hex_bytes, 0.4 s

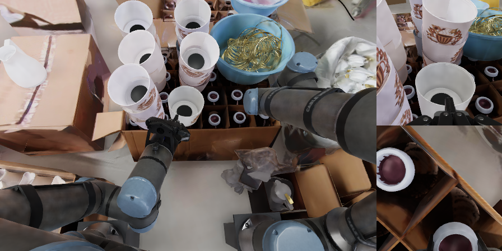R 350 753 416, 0 100 -1, 75 -1 -67, 48. L -28 577 295, 23 47 85, 97 0 -26, 0. Camera 1151, 2 90 43, 100 -2 0

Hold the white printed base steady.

7FE805262800800800E7E800800800800800800FEA
